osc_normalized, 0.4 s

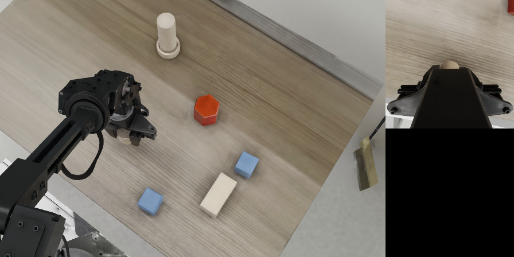R 227 79 47, -2 0 -100, 22 -98 0, 28. Camera 82 -142 747, 28 19 -94, 56 -83 0

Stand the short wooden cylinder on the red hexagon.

[0.264, -0.171, 0.098, 0.001, -0.005, -0.008, 1.00]
